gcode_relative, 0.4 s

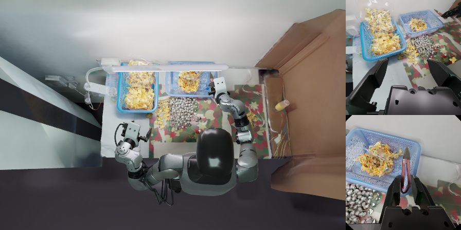R 395 -42 107, 71 23 -67, 31 -95 0, 19. L 154 286 179, 76 -28 -58, -32 -95 4, 82. Camera 2 133 1129, 22 2 -98, 8 -100 0

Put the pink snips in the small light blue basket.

T1 G91 G1 X-1.7 Y9.1 Z-1.7 A-0.8 B2.1 C-5.0 S0.0
